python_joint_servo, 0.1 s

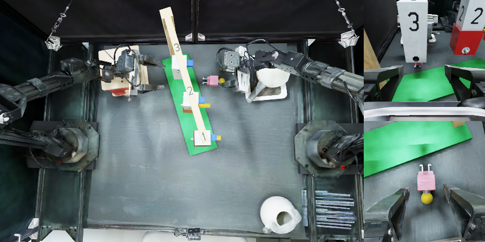R joints -49 12 30 66 34 -99, 258 -98 68, 1 68 -73, 100 -3 -2, 53. L joints 58 6 44 75 -58 -39, 236 111 144, -1 -96 -28, -100 1 0, 64. Camera 3 2 851, 11 5 -99, 1 -100 -5
right.servo_j([-0.863, 0.207, 0.524, 1.155, 0.592, -1.733])
right.gripper.move(0.053)
left.servo_j([1.012, 0.101, 0.766, 1.305, -1.020, -0.688])
left.gripper.move(0.064)

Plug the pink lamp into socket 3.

right.servo_j([-0.864, 0.208, 0.528, 1.151, 0.593, -1.733])
right.gripper.move(0.054)
left.servo_j([1.007, 0.190, 0.691, 1.261, -1.054, -0.654])
